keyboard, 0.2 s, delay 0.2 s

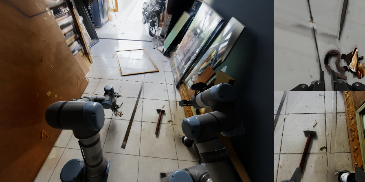R 353 562 429, 4 89 45, 100 1 -9, 88. L -204 935 638, 1 100 0, 97 -1 -23, 15. Camera 986, 2 71 70, 100 -3 0

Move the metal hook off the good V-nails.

L> f5 s1 x1
